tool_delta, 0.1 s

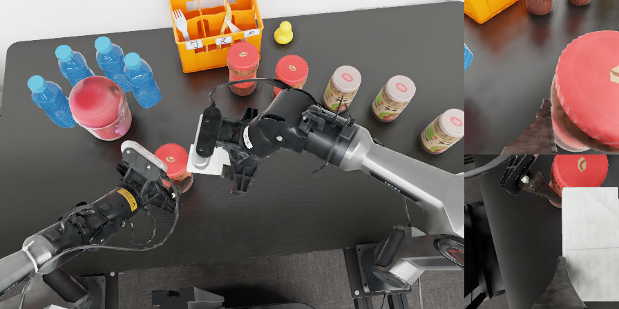R -15 688 234, -35 93 6, 14 -1 99, 49. L -134 791 247, 48 64 60, 79 -1 -62, 68. Camera 895, -1 94 34, 100 1 0

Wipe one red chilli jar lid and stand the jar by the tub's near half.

R499498501501500499484 L508500497500504500484
